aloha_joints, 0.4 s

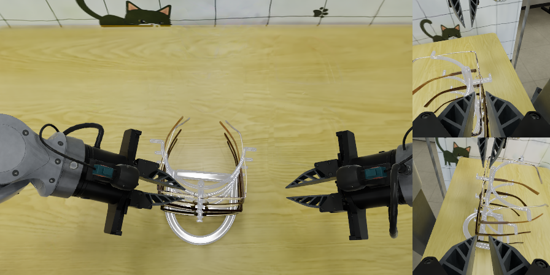R joints -32 10 10 -132 44 0 50, 223 -136 246, 2 77 -64, 100 4 8, 13. L joints 34 -10 -10 -133 -41 10 -41, 224 34 232, -6 -82 -58, -98 14 -10, 11. Camera 99 -10 849, 32 0 -95, 0 -100 0
[0.586, -0.180, -0.166, -2.319, -0.724, 0.168, -0.714, 0.14, -0.565, 0.181, 0.166, -2.308, 0.770, 0.004, 0.869, 0.15]

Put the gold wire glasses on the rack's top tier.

[0.546, -0.087, -0.208, -2.301, -0.781, 0.118, -0.824, 0.13, -0.565, 0.181, 0.166, -2.308, 0.770, 0.004, 0.869, 0.14]
